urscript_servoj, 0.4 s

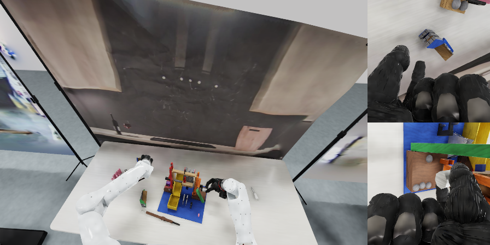R joints -75 -63 84 -93 -32 19 67, 445 -176 144, -24 88 -41, -67 16 72, 15, tips 0 -126 181, -7 -161 180, -4 -125 121, 9 -127 111, 20 -126 101. L joints 24 -48 -9 -81 41 28 -44, 585 248 156, -3 -10 -99, 94 35 -6, 19, tips 5 125 184, -1 163 182, 1 125 124, 13 124 111, 23 124 101. Camera -57 -39 1274, 71 3 -71, 5 -100 1
servoj([-1.3080, -1.1049, 1.4595, -1.6315, -0.5628, 0.3245, 1.1762]) # right
rq_move(214) # right
set_thumb([0.000, -0.126, 0.181]) # right
set_index([-0.007, -0.161, 0.180]) # right
set_middle([-0.004, -0.125, 0.121]) # right
set_ring([0.009, -0.127, 0.111]) # right
set_little([0.020, -0.126, 0.101]) # right
servoj([0.4219, -0.8438, -0.1605, -1.4191, 0.7170, 0.4815, -0.7680]) # left
rq_move(204) # left
set_thumb([0.005, 0.125, 0.184]) # left
set_index([-0.001, 0.163, 0.182]) # left
set_middle([0.001, 0.125, 0.124]) # left
set_ring([0.013, 0.124, 0.111]) # left
set_little([0.023, 0.124, 0.101]) # left

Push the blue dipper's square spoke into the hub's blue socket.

servoj([-1.3086, -1.1044, 1.4642, -1.6326, -0.5644, 0.3274, 1.1706]) # right
rq_move(255) # right
set_thumb([-0.001, -0.126, 0.181]) # right
set_little([0.020, -0.126, 0.100]) # right
servoj([0.4299, -0.9818, -0.1134, -1.1584, 0.7741, 0.4411, -0.6971]) # left
rq_move(195) # left
set_thumb([0.006, 0.126, 0.183]) # left
set_index([0.000, 0.162, 0.182]) # left
